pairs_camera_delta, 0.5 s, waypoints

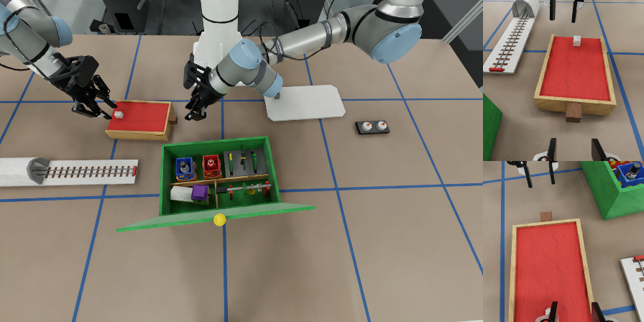R -431 -164 697, 30 44 85, -13 90 -42, 44. L -187 -173 754, -67 34 66, -7 -91 41, 44. Camera 707, 5 -42 -91

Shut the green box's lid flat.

R: position x=+28 y=+18 z=-33 rotation rx=-0.6 ry=+2.5 rz=+4.8 grip=+1 | L: position x=+39 y=-5 z=-16 rotation rx=+0.4 ry=-1.5 rz=-4.4 grip=+1
